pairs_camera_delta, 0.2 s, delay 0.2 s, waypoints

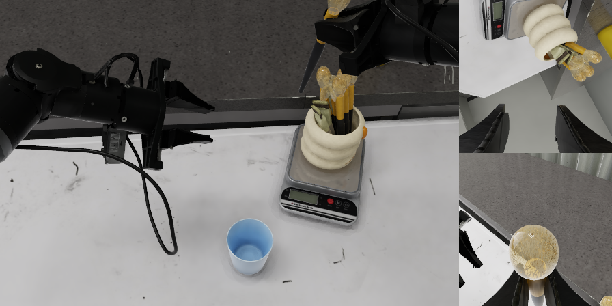R 116 -147 498, -68 -27 69, 68 -60 43, 13. L -38 -41 600, 82 14 56, 5 -98 17, 36. Camera 717, 0 -59 -81

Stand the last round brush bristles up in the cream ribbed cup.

R: position x=+43 y=-34 z=+33 rotation rx=-5.4 ry=+9.5 rz=+6.0 grip=-13 | L: position x=-54 y=-5 z=+4 rotation rx=+15.6 ry=-9.6 rz=+6.2 grip=+1
